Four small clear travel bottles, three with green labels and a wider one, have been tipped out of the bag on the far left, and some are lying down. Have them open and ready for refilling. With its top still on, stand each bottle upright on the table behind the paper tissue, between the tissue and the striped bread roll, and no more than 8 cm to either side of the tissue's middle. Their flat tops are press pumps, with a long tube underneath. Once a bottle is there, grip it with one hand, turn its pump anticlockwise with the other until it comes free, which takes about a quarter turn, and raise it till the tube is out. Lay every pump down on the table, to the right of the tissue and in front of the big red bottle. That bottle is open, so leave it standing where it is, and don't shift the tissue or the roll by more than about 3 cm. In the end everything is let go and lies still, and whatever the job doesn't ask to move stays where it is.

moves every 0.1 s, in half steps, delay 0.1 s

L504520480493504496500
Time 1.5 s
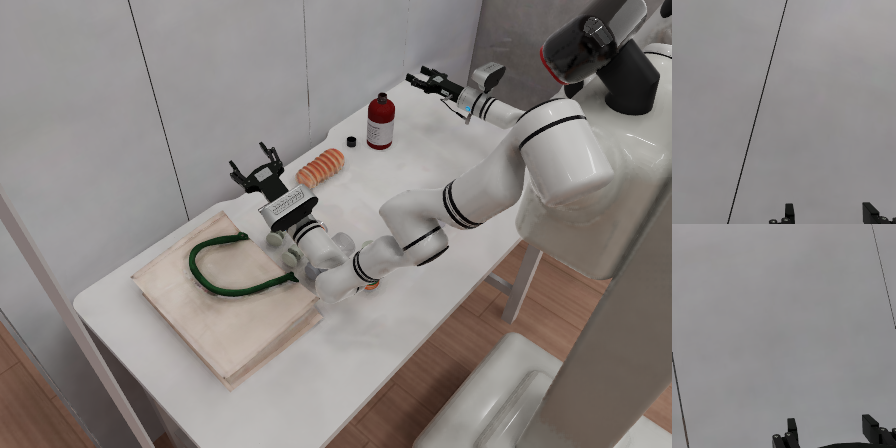C547 R551702572424494564563516576063e627661495 L455685472443480580582476552064e530659393

L508542456489508491500
L500534459489504494500
L502528455488504493500
L513534448486508492500e467476411
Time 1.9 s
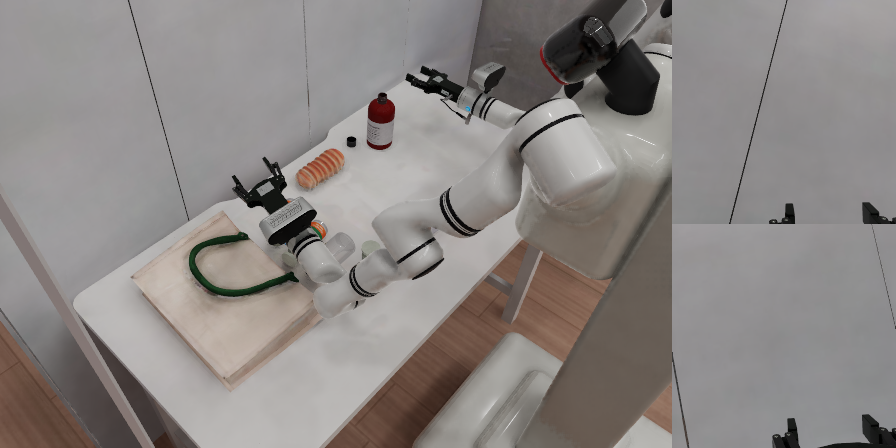C547 R551702572424494564563516576063e627661495 L458691467447486584584475549064e527658385

L505540429483506493500e484484418
L517544432481506494500
L529538436482506495500
L523532433482504495500
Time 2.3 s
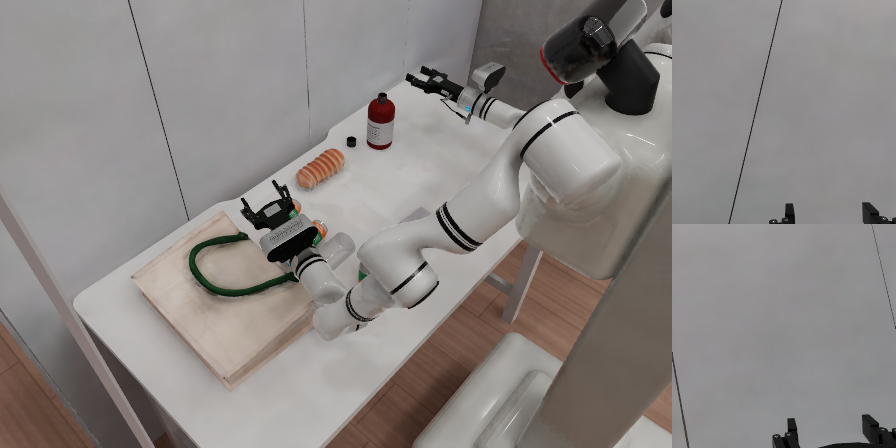C547 R551702572424494564563516576063e627661495 L462699456451498587585476547064e522653370

L530530437484504496500
L537526438483504498500
L540526440482504499500e517478432
L542522441484504500500e523482433
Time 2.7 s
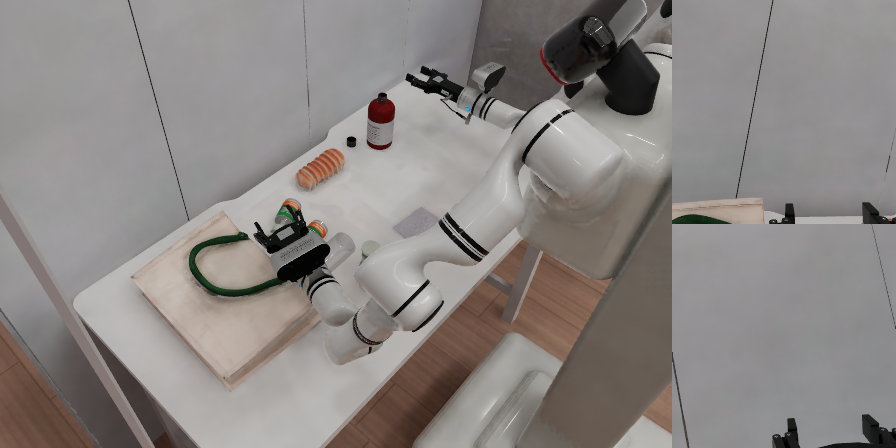C547 R551702572424494564563516576063e627661495 L469704446454508589586479546064e521648359

L548528438484502500500
L550526443484502500500
L549520445485502503500
L551518446485502503500
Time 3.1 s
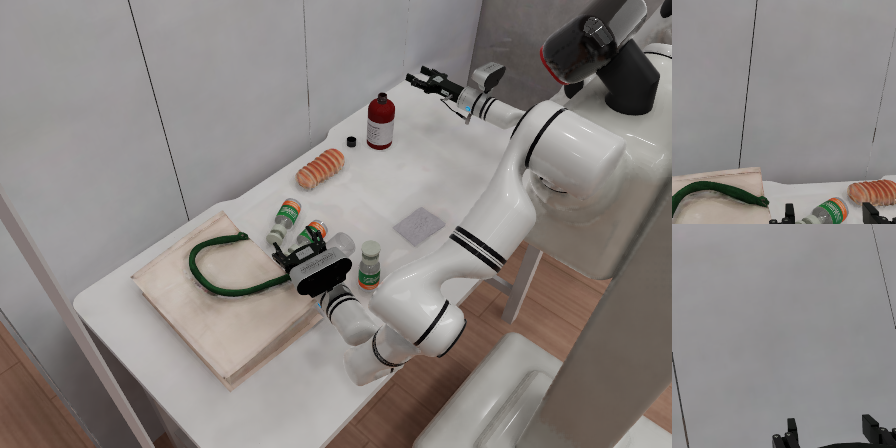C547 R551702572424494564563516576063e627661495 L480708435457518588588485546064e526644346

L552518447485500503500
L553518449485500503500
L557522451486502501500
L557520454485502503500e543484460
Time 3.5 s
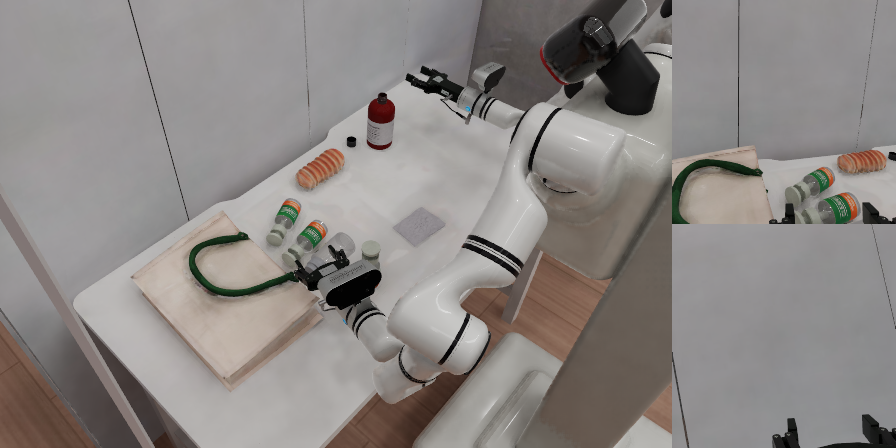C547 R551702572424494564563516576063e627661495 L491711425457526587589493546064e531640338

L561524465485502503500e547490464
L564532471485502498500
L563534477485502498500
L561534493489504499500
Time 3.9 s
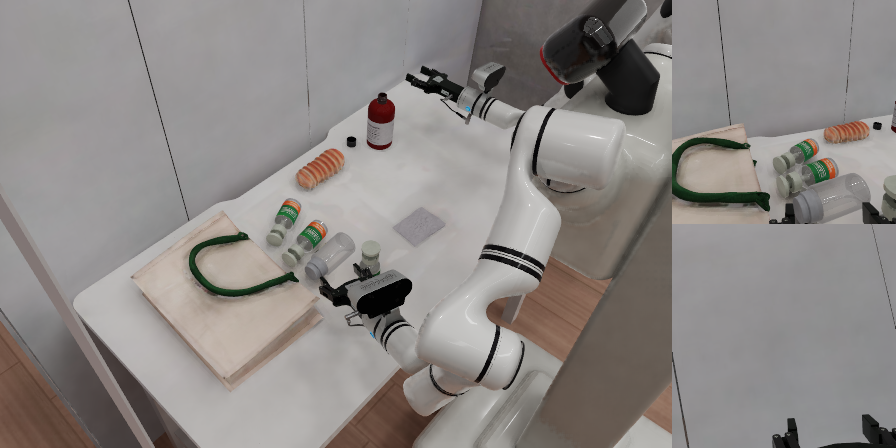C547 R551702572424494564563516576063e627661495 L503716419459534584590500544064e538638332

L557536504493506496500
L547530510495506497500
L535524508495504497500e526514498
L527520508e523512499
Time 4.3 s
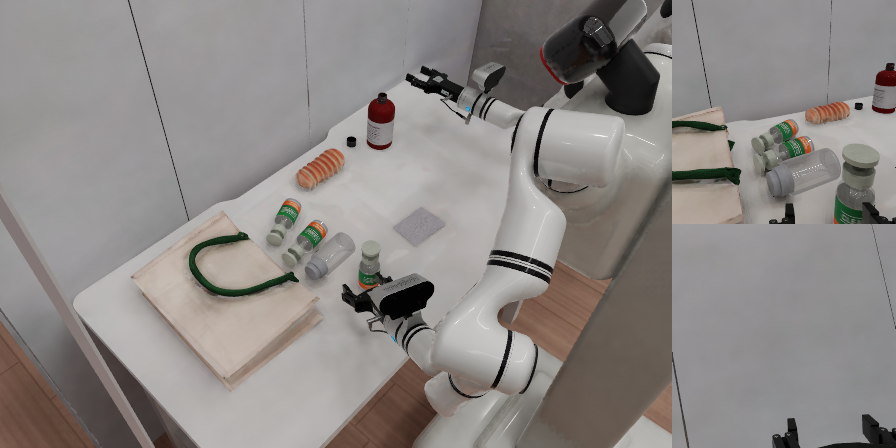C547 R551702572424494564563516576063e627661495 L513723420463539584592501540064e542640331

L523516508499502497500
L520514509499504497500
L513508509
L513508509
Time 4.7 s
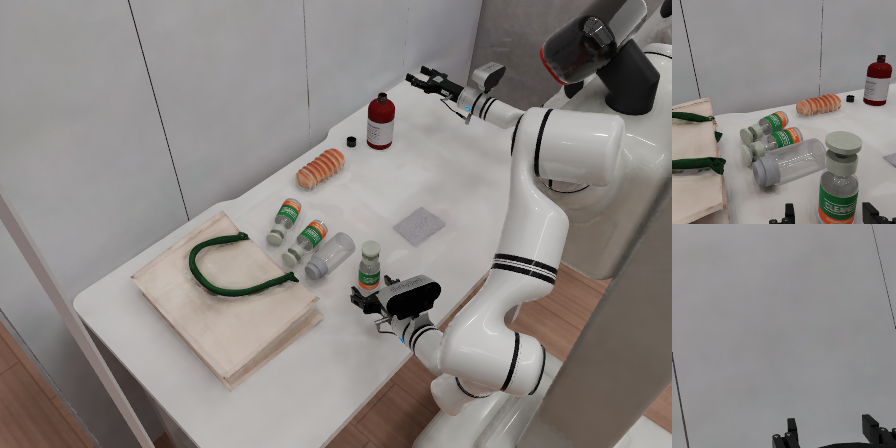C547 R551702572424494564563516576063e627661495 L517726421465541584592500539064e545642332

L514510508498502499500
L514510508
L514508508499502497500
L509506505
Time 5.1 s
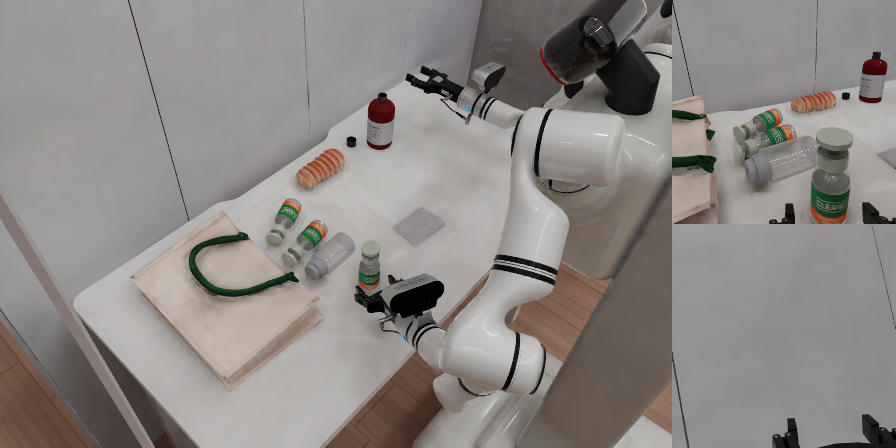C547 R551702572424494564563516576063e627661495 L519727422466542584593500538064e546643332

L504502502e511502497
Le513502498
hold
hold
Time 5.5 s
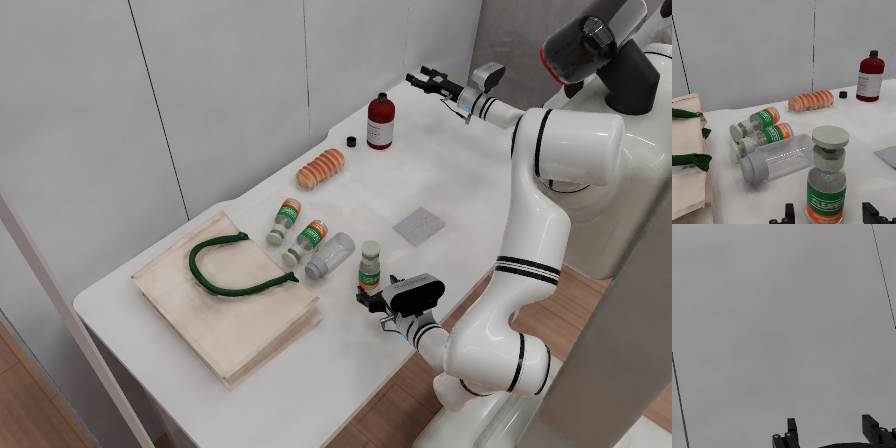C547 R551702572424494564563516576063e627661495 L520728422467542584593500537064e547644332

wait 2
L500506521
L498514540
L495514547
L490512538
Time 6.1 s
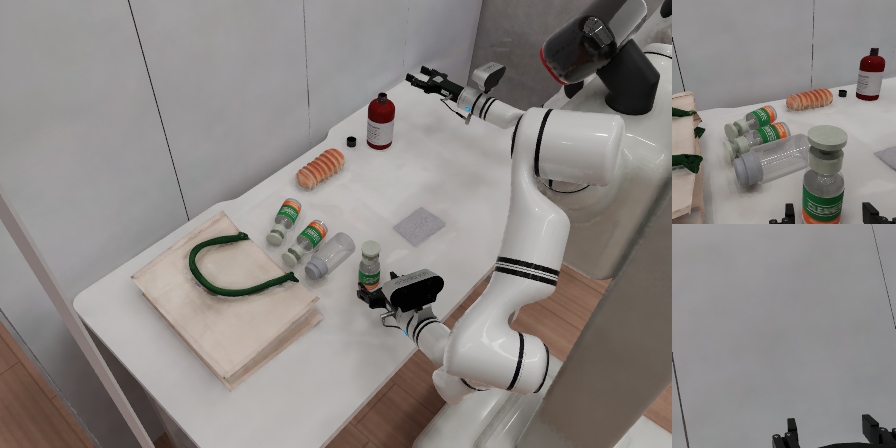C547 R551702572424494564563516576063e627661495 L520730427467543584593500537064e547646334

L491510529
L491510525
L493508521
L493506517
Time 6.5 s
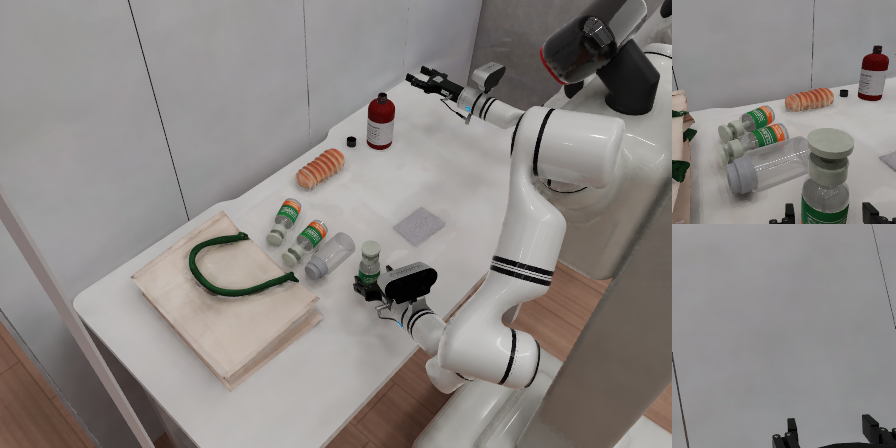C547 R551702572424494564563516576063e627661495 L519732432467543584593499537064e547650338

L494506515
L495504509
L494502511
L493504512
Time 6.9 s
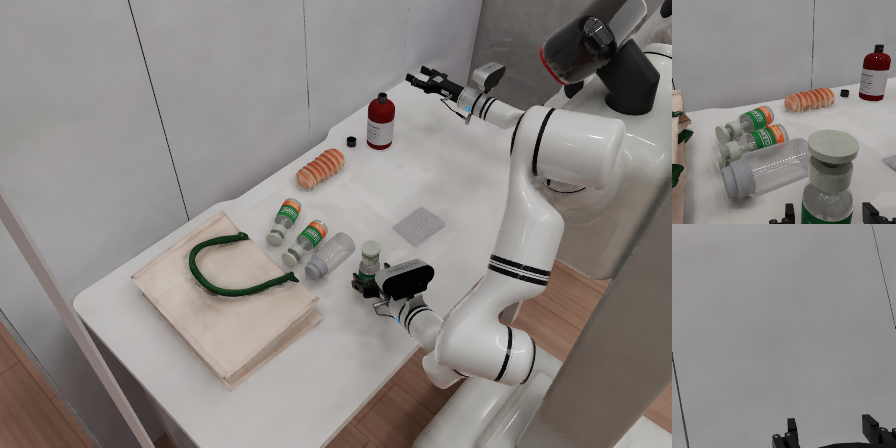C547 R551702572424494564563516576063e627661495 L518733435467542584593499537064e546651339

L493504512
L496502507
L496500503
hold
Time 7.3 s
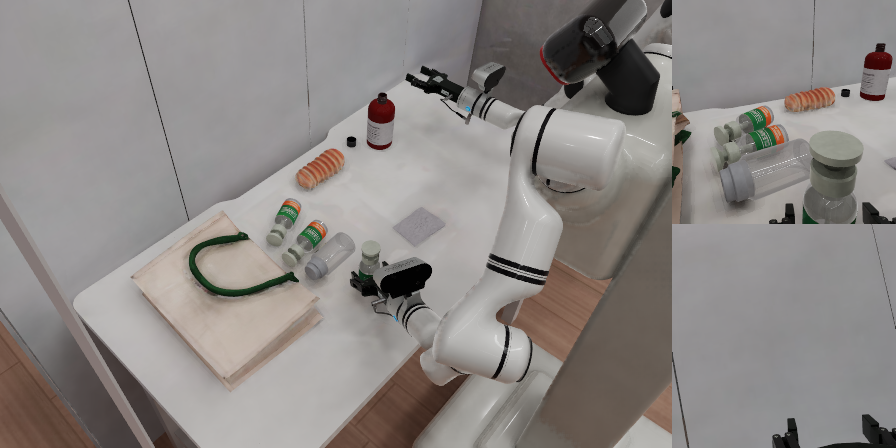C547 R551702572424494564563516576063e627661495 L517734436467543584593499537064e546652341

hold
R500500500500500500488 L497500501499500502460
R500500500500500500488 L499500502499500502460
R500500500500500500492 L502500501500500500460
L500500500501500498460
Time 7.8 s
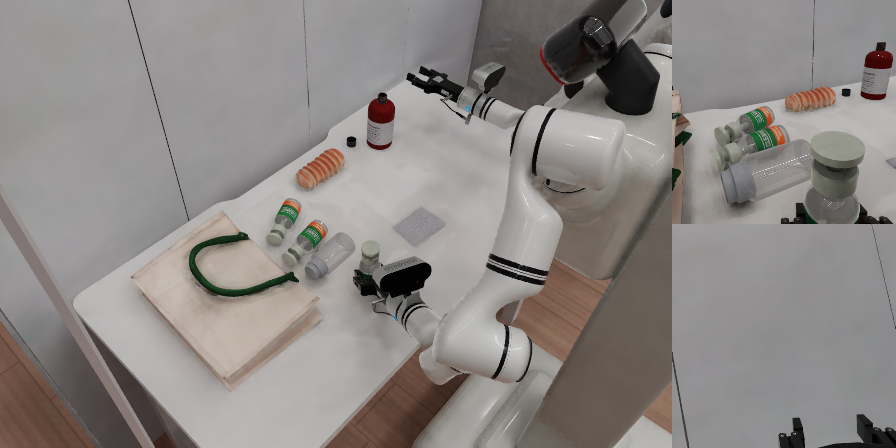C547 R551702572424494564563516576053e627661495 L517734437467543584593500537045e546652341

L500500500500500500460
L500500500499502502460
hold
R492506502492494498500 L502484505503502499490
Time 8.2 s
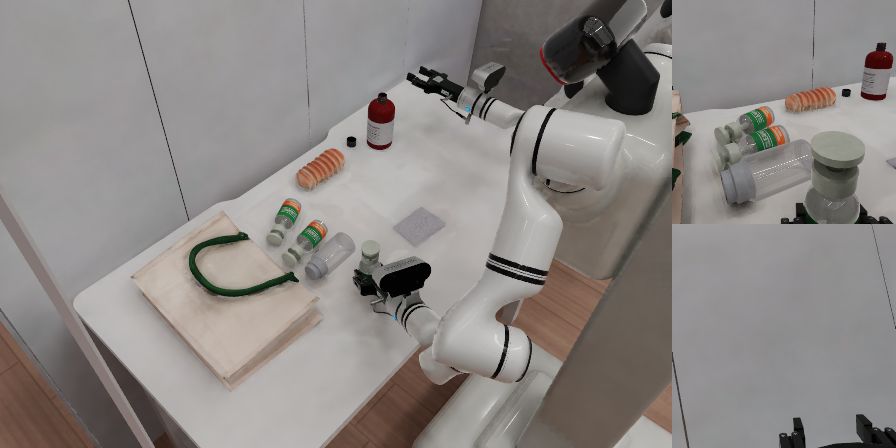C547 R551702572424494564563516576052e627660496 L517734437467543584593500537045e546652341

R484512505483488493500 L506470510503504499490
R482502508481486489500e490420597 L507468524504508500490
R482484515482488492500 L507474533504508500490
R484482512481488489500 L511476554504510500490
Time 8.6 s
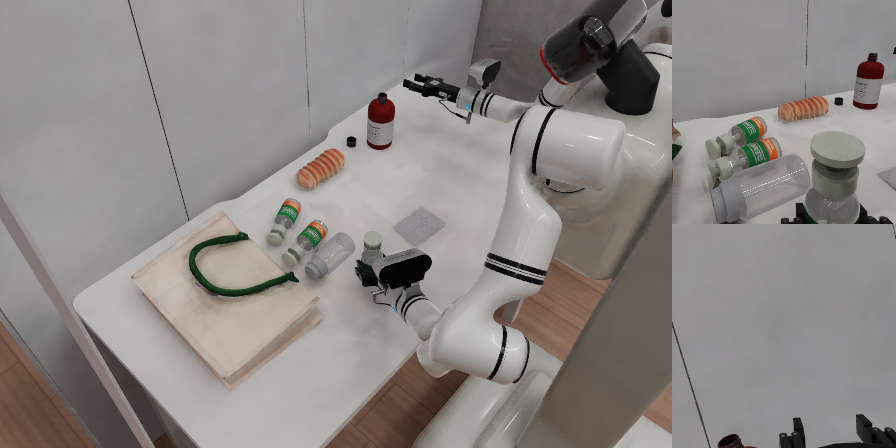C547 R549706570419505559558522578052e626652506 L518730439469541586594499534045e544651340

R484490500476488485500 L513478567504512500490
R490486506487492491500 L509486546504508500490
R491480504489494491500 L508492548504508500490
R490492492478492486500 L510498560504508500490
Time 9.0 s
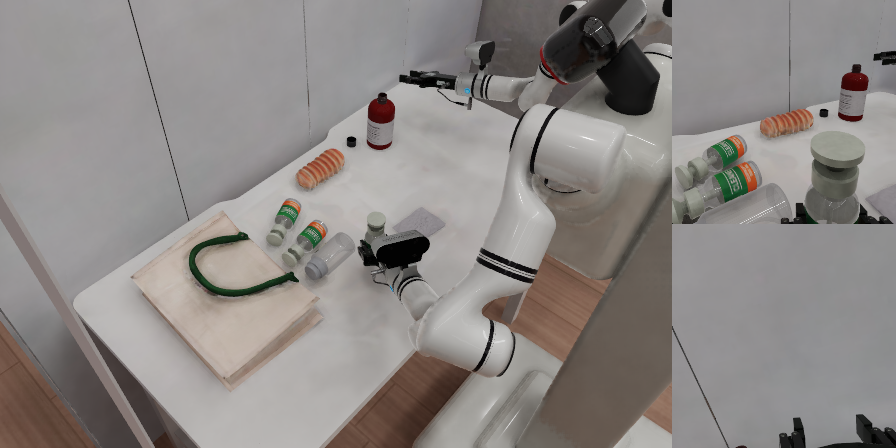C547 R546704571416518551554529579052e624637517 L520726450475539589596498528045e541652343

R489484496485492490500 L511494554504506500490
R488476500488494489500 L510494556502506501490
R489488487477494483500 L510498565502508501490
R486482492486494488500 L509494553504508500490
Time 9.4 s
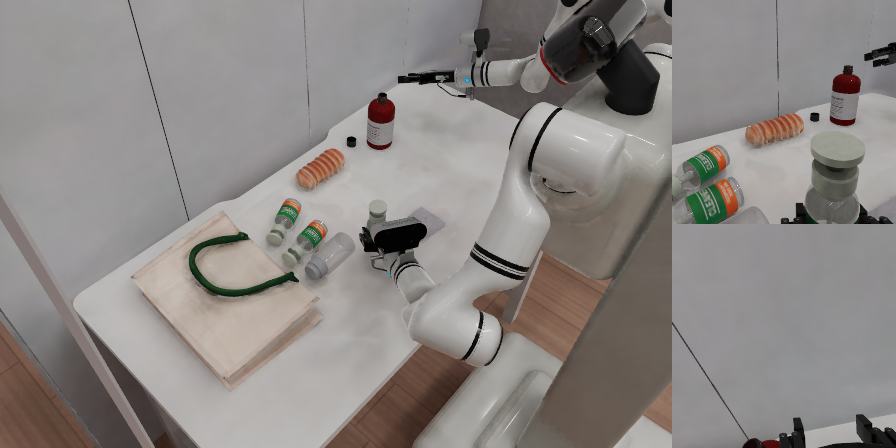C547 R544704568416533544554535577052e622625522 L522727459479538590597498523045e539655349

R488478493489496487500 L509496555503508499490
R491490479478498481500 L510500565502508501490
R487482486484498487500 L510494556503506499490
R486480483487498486500 L510494556503506499490
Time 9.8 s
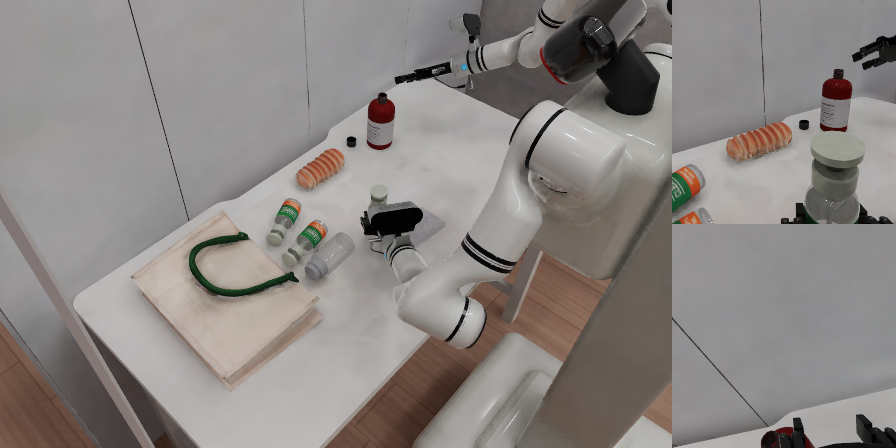C547 R542702564420549535556541572052e619610523 L524727472485537592598497518045e536659358

R491492470481500480500 L507498566502506501490
R488488477487500486500 L509492555502506501490
R485488473490502485500 L512492557502506501490
R486496458483504477500 L507496566500506500490
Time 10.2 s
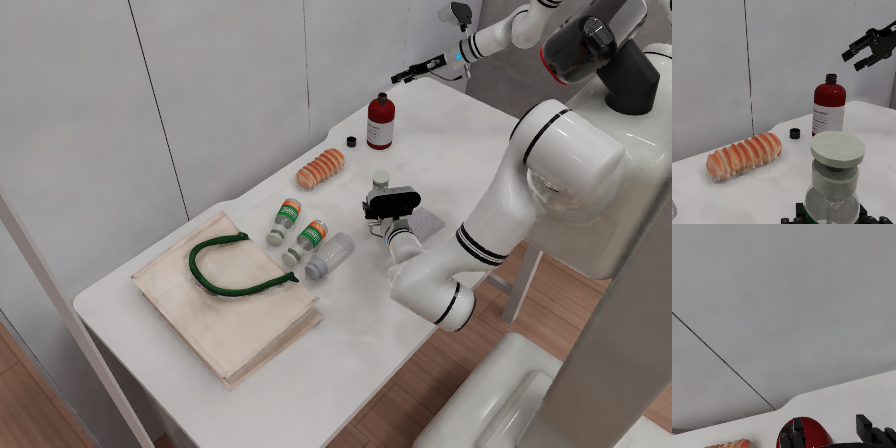C547 R540701559427561529561542567052e616600522 L525727483488537592599498514045e535661367

R482490467488502484500 L510492556501506498490
R481490469494502483500 L512492557500508500490
R486504451487508474500 L508500564499508502490
R480496457491504484500 L509492553
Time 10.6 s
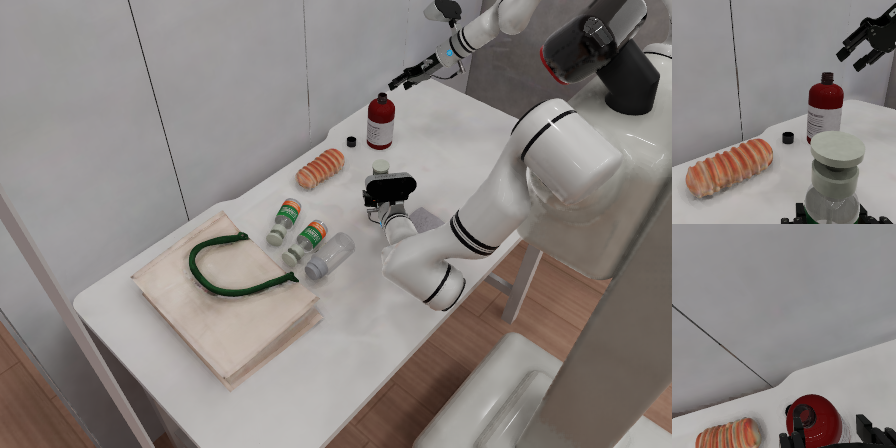C547 R539701554436572526569539561052e612593519 L526727492491538592599497511045e533661375

R479498454494506483500 L513492555501506503490
R485508444490512472500 L512500561497506501490
R475500450494504483500 L512494548
R479502454497504485500 L513498539
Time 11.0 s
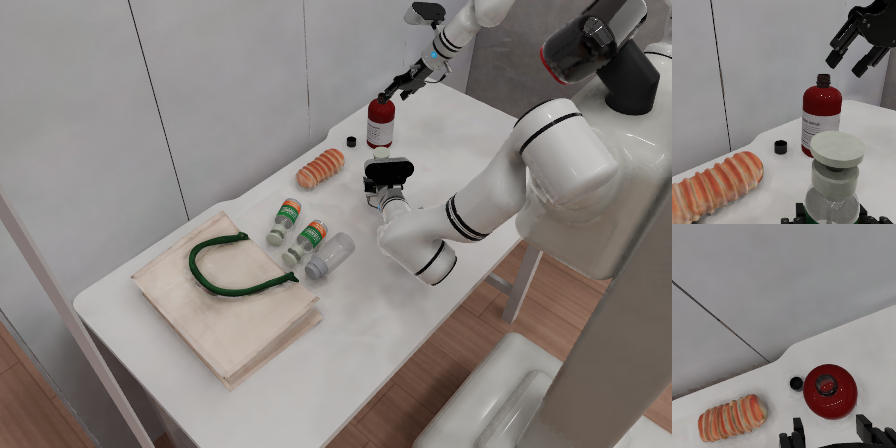C547 R534701542451584523578531554052e604589512 L527727504495539592600498507045e532661387

R491514445496512475500 L507514536497502501490
R477506442495506481500 L512506532
R480506441496506482500 L514504528499504502490
R492512443497512476500 L508514523496502503490
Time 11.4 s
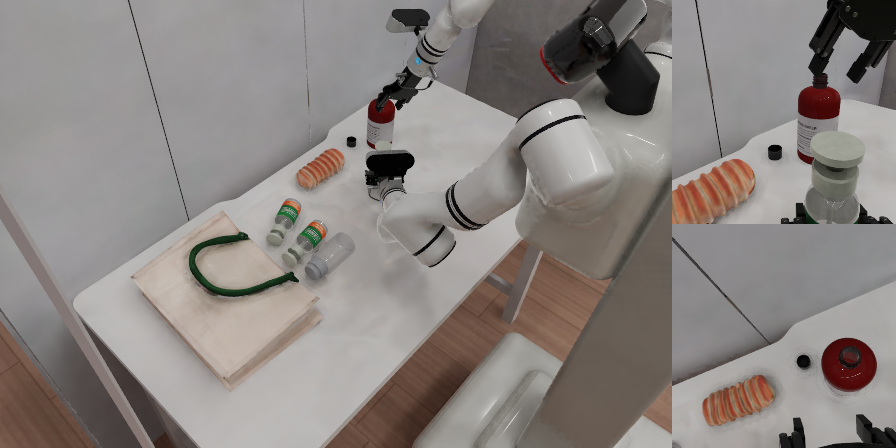C547 R531702533462590523584524548052e597588505 L528729510495540591600498506045e533660394

R485508444499506481500 L507508520
R489508450499504486500 L509506512e503492527
R497510455500508484500 L504510505e503492524
R491508454501506487500 L498506508500500500490
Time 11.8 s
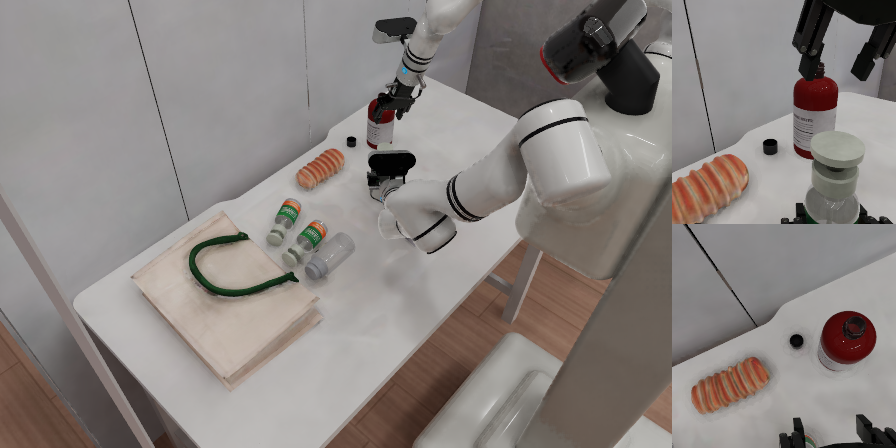C547 R530704524478595524591510541052e589593496 L529733512496542590600499505045e534659400

R493508467500504491500 L502502508
R498508474499504493500 L504500505
R501506478501504494500 L504498502
R499506477 L504498502
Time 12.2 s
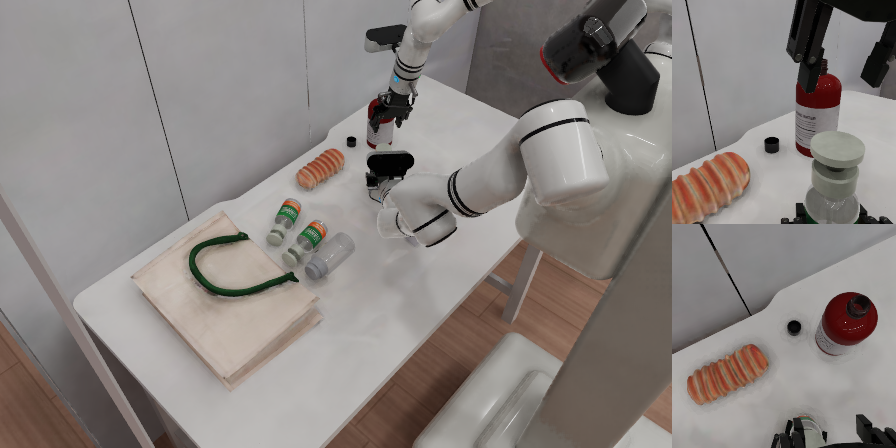C547 R530705518485596525593504537052e585597490 L529734513496543590600499505045e535658403

R498504478500500496500
R500504484500502496500
R499504481500502496500
R502506480500502496500
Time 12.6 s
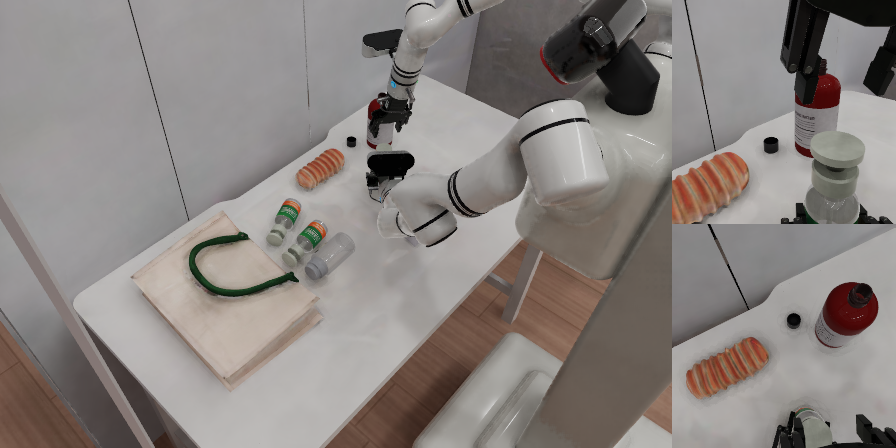C547 R529705515488596526593502535052e584599487 L529734513496543590600499505045e535658403

R498504487
R499502493
hold
hold
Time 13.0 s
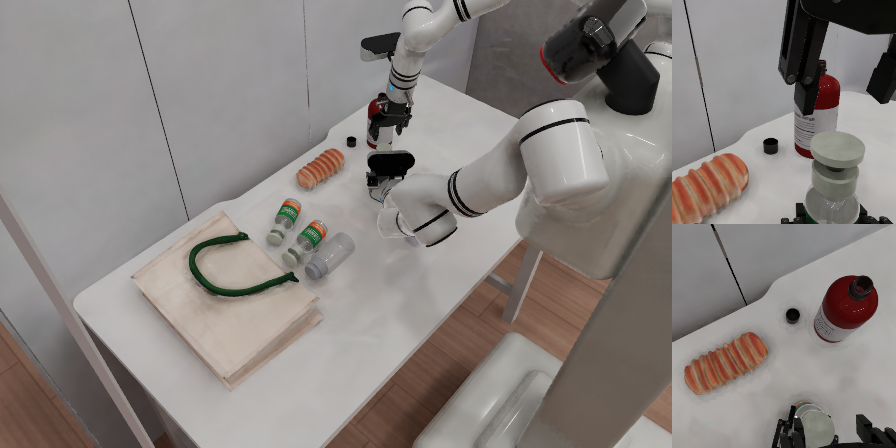C547 R529706513490596526594500535052e583601485 L529734513496542590600499505045e535658403

hold
R500518496 L500500500500500500514
R501534494 L500500500500500500511
R502530496 L500500500500500500509
R504526502
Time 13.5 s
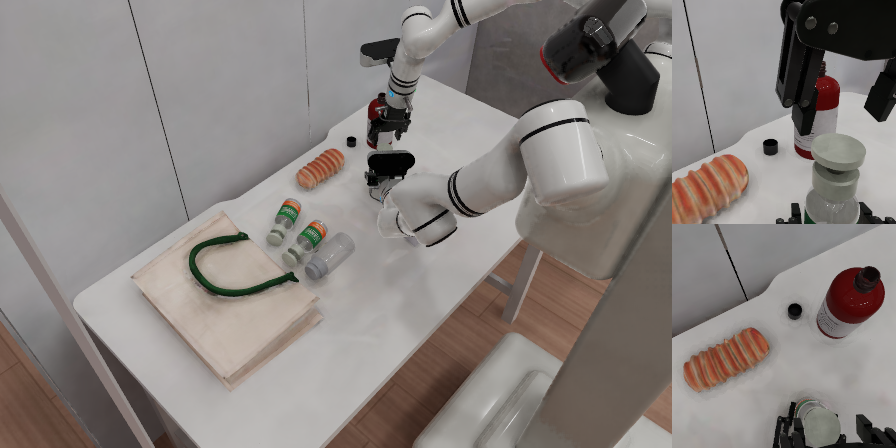C547 R529709512490596526594501535052e582603485 L529733513496542591600499505053e535658403

R501524503
R504528502
R502524501
R502516501
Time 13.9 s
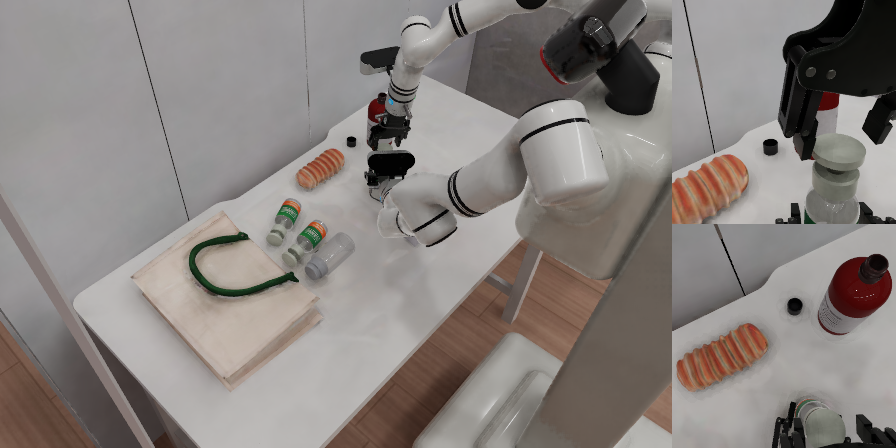C547 R529714512490596526594501535052e582607484 L529733513496542591600499505054e535658403

R502514501
R500514504
R501518503
R504518502
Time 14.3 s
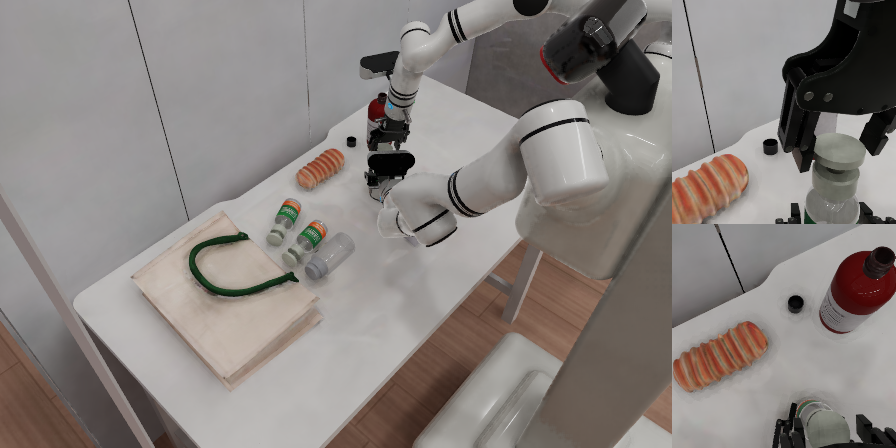C547 R529716512490596526594501535052e582609484 L529733513496542591600499505054e535658403

R504512502
R501504503
hold
R504502502
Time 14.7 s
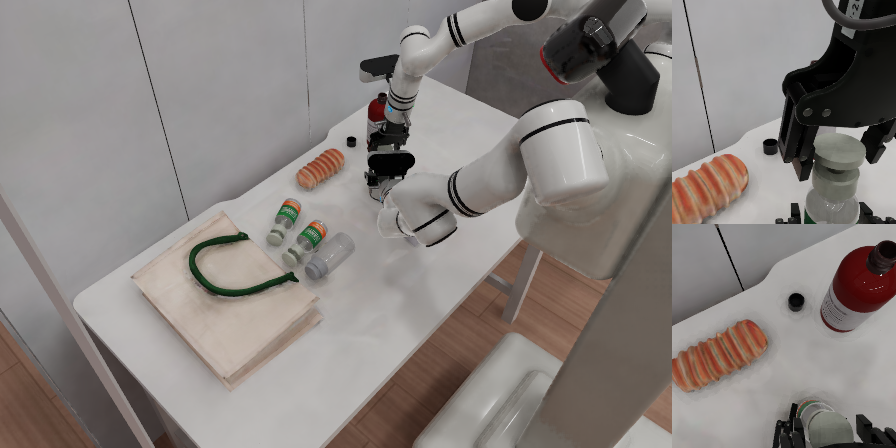C547 R529718512489596526594501535052e582612484 L529733513496542591600499505054e535658403

R504502502
hold
R500500504
R500500504
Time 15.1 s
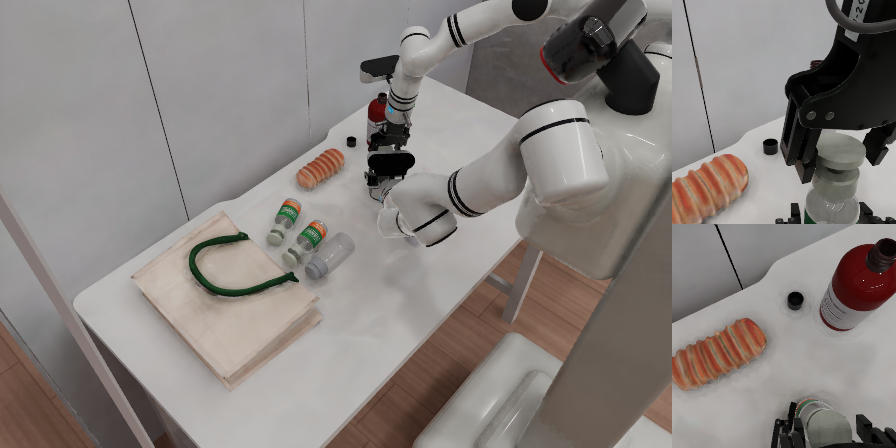C547 R529718511490596526594501535052e582612484 L529733513496542591600499505054e535658403

hold
R500500504500500500494 L500500500500500500494
R501500507500500500494 L500500500500500500494
R502502505501502498487 L500500500500500500487
R501502503501502498487 L500500500500500500487
R502504496498500499487 L500500500500500500487
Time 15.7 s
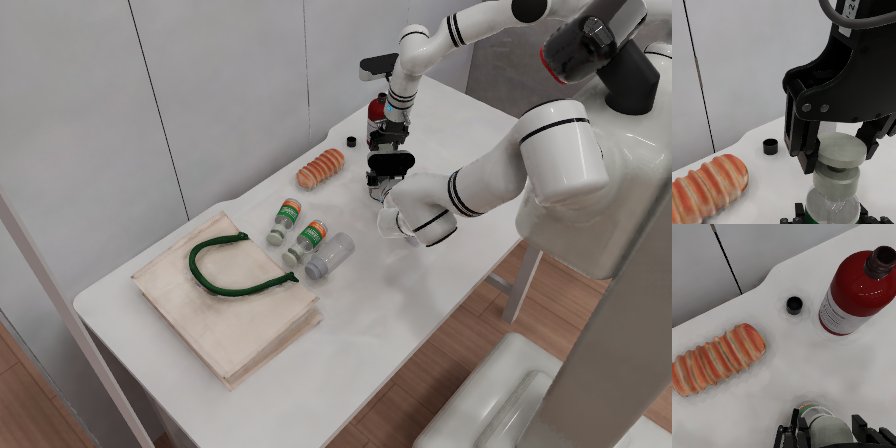C547 R529718513490596527594501534041e582612484 L529733513496542591600499505046e535658403

R506504497498498499487 L498500499500500500487
R505504498498482499487 L498500499500500500494
R505502498499466497494 L500500500499500502494
R505500498499460497494 L500500500499500502494
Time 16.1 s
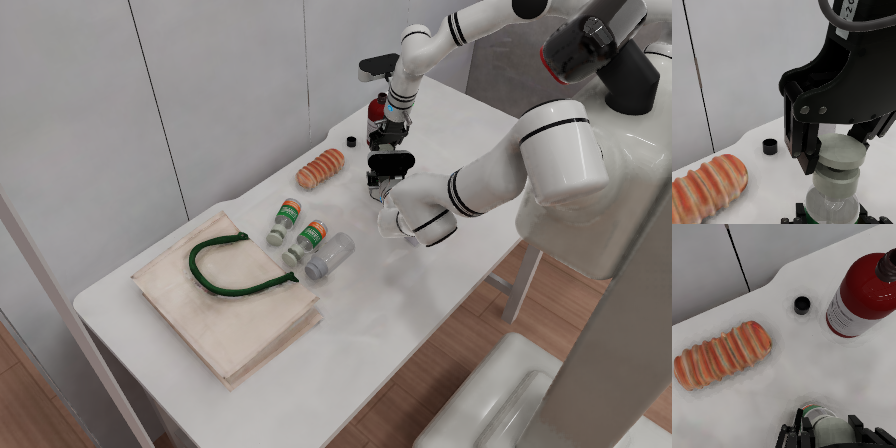C547 R528718513487596525590501543037e583611485 L530733513496542591600500504045e535658403

R505500498501460498494 L498500499500500500504
R505500498500462500504
R505500498498462499500
R506500501498462499500 L496500500
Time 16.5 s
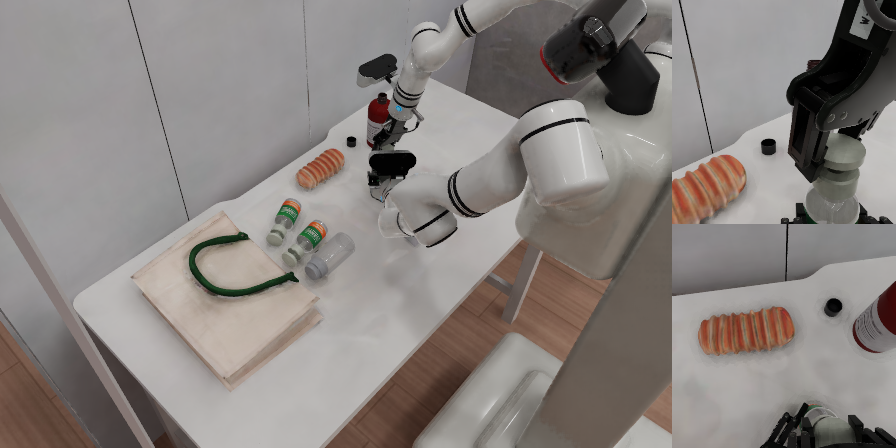C547 R528718512480596521573500568037e584605490 L530733513496542590600500504045e535658403

R506502501498462499500 L496500500
R508502502499462497500 L496500500
R508502502501464498500 L496500500
R508502502500464500500 L496500500
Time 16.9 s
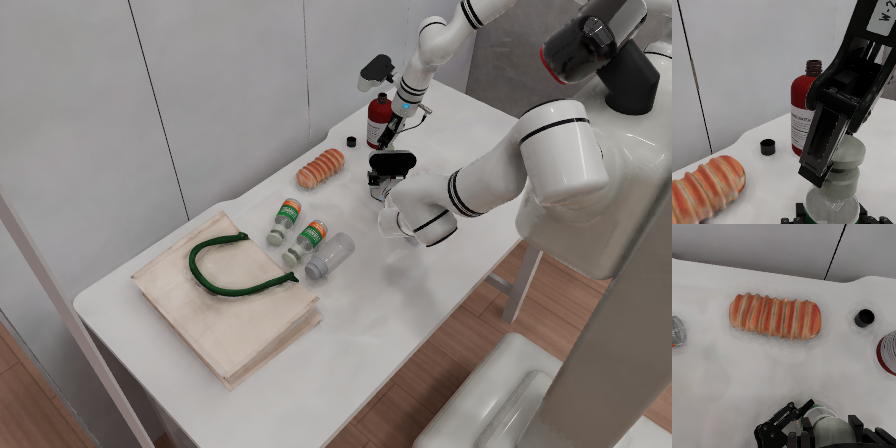C547 R528718512475596514550500587037e588604496 L530733513497542591600500504045e535658403

R508502502498462499500 L496500500
R509504505499464497500 L496500500
R509504505499464497500 L496500500
R509502505499464497500 L496500500
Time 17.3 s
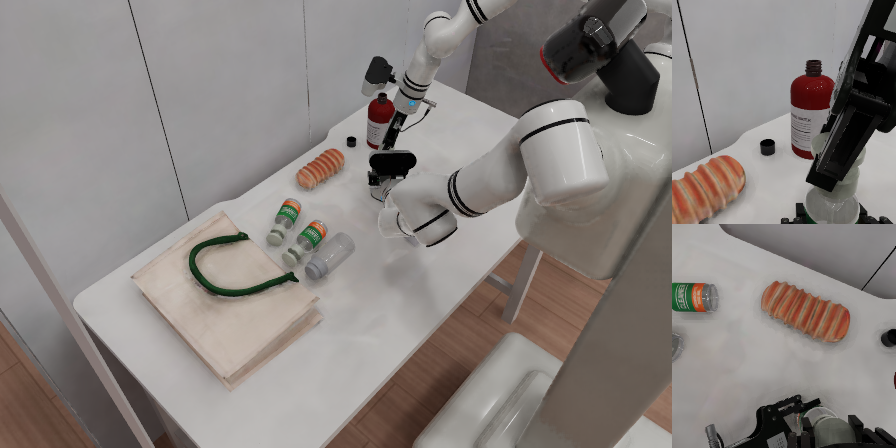C547 R528718511472596506522500598037e591605502 L530733514497542591600500504045e535658403

R511502506498464499500 L496500500
R511502506499464497500
R511502509499466497500
R510502508501464498500
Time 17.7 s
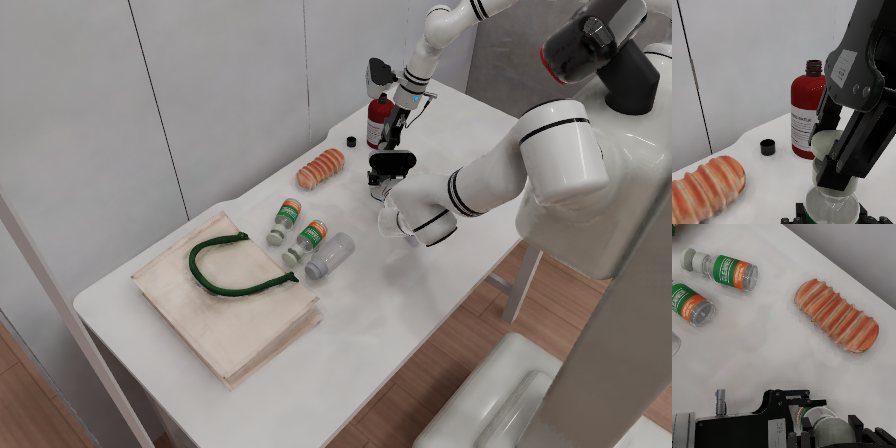C547 R528717511471596499496500600037e594608506 L530733514497542591600500504045e535658403

R511502509501464498500
R511500509501462498500
R511500509500462496500
R510490508500482496500
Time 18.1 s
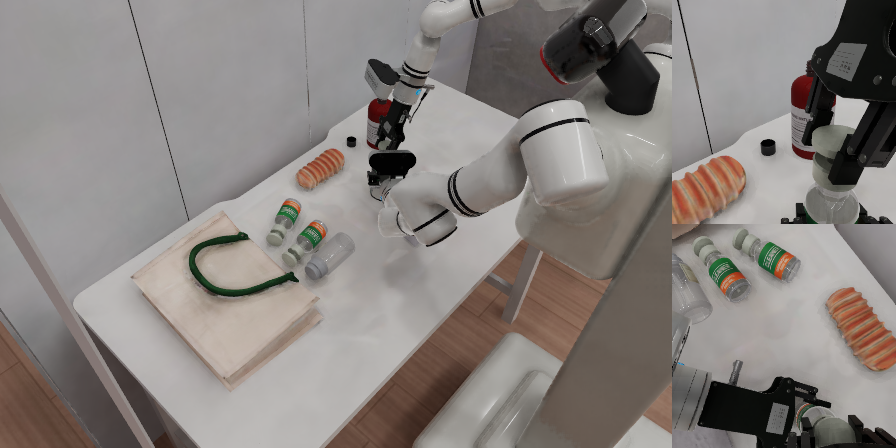C547 R528716510472596490467500594037e596612507 L530733514496542591600500504045e535658403

R511482506
R509458505
R506442506
R502430505
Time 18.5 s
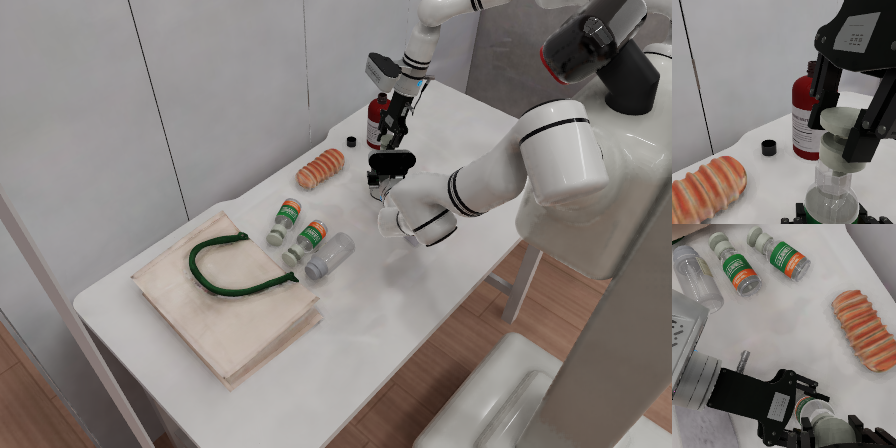C547 R529711511475596488460501592037e596610508 L530733514496542591600500504045e535658403

R499434506
R497444505
R496458503
R498466499
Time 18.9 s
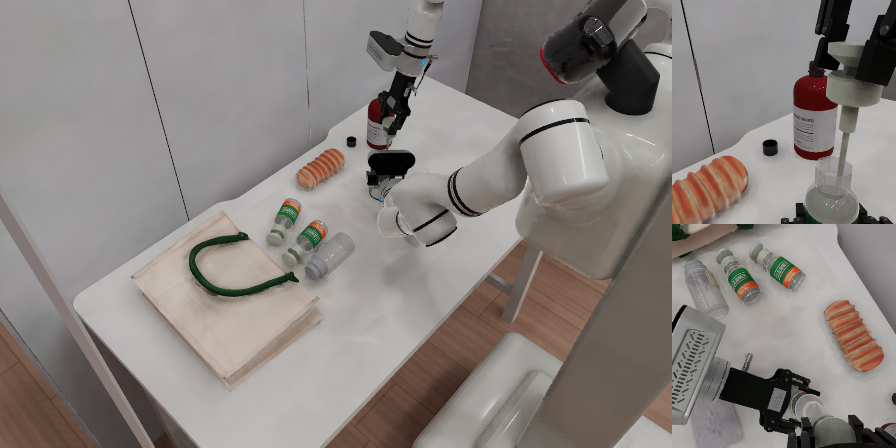C547 R529700512475596489460500591037e597602509 L529733514496542591600500504045e535658403

R498470499
R498474499
R498478499
R498480499
